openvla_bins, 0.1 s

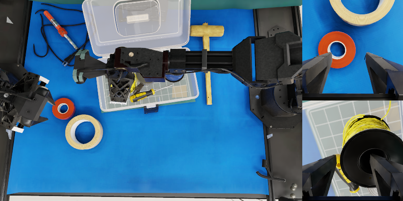R -95 -52 717, -16 19 97, 6 -98 20, 40. L -299 29 663, 34 33 88, -38 91 -19, 40. Camera 793, 5 -20 -98

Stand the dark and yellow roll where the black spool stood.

128 128 130 128 128 128 172 128 128 128 128 128 128 170
